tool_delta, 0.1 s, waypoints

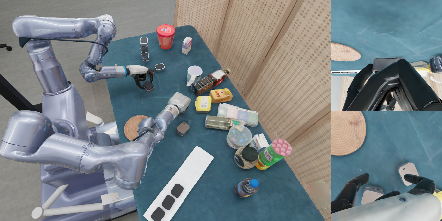R 36 793 511, -22 95 20, 49 -7 87, 62, tips 8 88 128, -2 138 145, -13 80 91, -31 83 85, -46 81 73. L -101 820 671, 49 72 -48, 71 -1 71, 46, tips 13 93 120, 31 131 139, 33 73 86, 42 80 64, 58 79 56. Camera 907, 0 85 53, 100 0 0

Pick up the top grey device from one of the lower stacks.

R499510509501487492508t500500500i500499500 L541513469500501499480t500499501i500500500
